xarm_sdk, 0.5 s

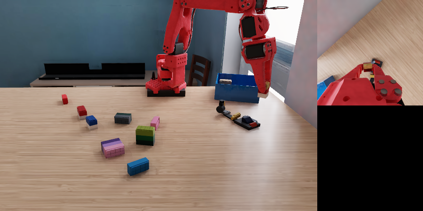R 187 179 83, 19 19 -96, 74 -67 1, 16. Camera 653 -26 238, -92 1 -38, 1 100 0
arm.set_servo_cartesian([186.6, 178.8, 83.5, 179.3, -15.7, 48.1])
arm.set_gripper_position(115)

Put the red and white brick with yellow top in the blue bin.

arm.set_servo_cartesian([56.9, 226.8, 83.7, 182.6, -13.9, 64.2])
arm.set_gripper_position(0)
